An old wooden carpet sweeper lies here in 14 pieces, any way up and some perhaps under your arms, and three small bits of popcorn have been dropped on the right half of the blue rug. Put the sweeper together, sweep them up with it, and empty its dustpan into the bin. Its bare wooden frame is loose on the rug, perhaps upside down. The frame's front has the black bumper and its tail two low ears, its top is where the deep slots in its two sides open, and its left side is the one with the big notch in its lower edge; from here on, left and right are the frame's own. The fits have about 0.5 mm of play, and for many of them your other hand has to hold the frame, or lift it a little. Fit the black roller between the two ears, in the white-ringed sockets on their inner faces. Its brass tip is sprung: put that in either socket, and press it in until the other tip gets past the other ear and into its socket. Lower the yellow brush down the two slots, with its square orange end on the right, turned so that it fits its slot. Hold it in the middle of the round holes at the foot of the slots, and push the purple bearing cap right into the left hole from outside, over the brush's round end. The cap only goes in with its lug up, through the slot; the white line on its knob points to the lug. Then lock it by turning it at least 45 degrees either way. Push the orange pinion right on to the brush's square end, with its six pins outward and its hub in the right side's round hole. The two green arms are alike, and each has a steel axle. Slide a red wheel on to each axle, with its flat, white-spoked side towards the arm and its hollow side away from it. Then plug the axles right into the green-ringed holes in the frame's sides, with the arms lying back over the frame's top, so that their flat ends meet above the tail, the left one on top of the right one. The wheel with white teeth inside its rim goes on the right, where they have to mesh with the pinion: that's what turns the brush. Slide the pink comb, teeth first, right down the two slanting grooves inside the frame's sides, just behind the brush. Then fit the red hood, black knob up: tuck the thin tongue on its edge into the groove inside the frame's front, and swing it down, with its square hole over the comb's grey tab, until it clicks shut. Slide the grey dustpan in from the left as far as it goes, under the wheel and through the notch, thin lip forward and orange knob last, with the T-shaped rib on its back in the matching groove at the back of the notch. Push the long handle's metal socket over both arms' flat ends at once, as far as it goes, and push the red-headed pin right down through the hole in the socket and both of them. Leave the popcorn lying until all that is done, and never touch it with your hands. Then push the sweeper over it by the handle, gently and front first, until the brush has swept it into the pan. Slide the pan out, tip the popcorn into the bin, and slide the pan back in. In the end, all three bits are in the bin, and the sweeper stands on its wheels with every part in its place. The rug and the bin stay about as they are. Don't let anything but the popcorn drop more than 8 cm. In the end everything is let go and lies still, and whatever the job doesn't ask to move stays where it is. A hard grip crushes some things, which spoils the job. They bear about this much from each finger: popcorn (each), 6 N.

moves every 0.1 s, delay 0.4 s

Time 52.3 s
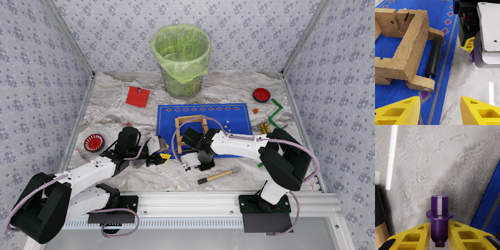C560 R513712321494600499474499597014 L478694330585547524526500404035

R503506504
R504506503
R504506503
R504506502
